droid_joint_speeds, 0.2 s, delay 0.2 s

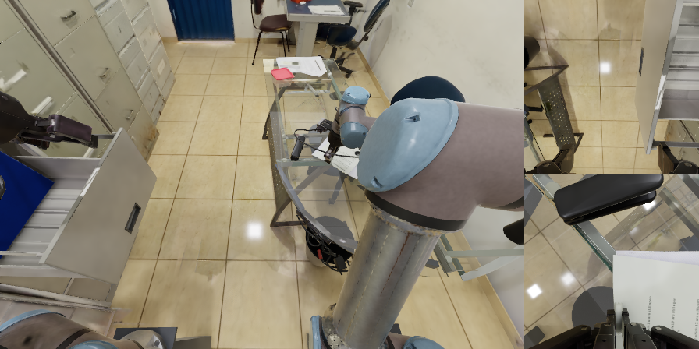R joints 78 -58 95 -128 -90 118, 652 -300 37, 0 0 -100, 78 -63 0, 9. L joints 71 -127 112 -101 -82 -16, 370 358 430, 47 -1 -88, 1 100 -1, 88. Camera 75 -4 732, 58 -1 -81, -1 -100 1

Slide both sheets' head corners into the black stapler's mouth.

[0.00, 0.10, -0.17, 0.07, 0.00, -0.21, 1.00, 0.00, 0.00, 0.00, 0.00, 0.00, 0.00, 0.00]
